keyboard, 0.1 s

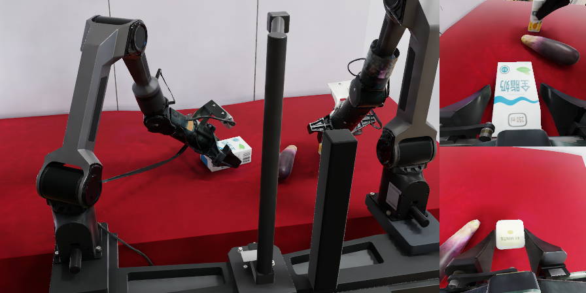R 276 653 1196, -15 79 60, 96 -1 26, 50. L 18 684 1167, 69 64 34, 44 0 -90, 95. Camera 711, 0 50 87, 100 0 0

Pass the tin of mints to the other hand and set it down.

R> d1 s1 z24 L> x20
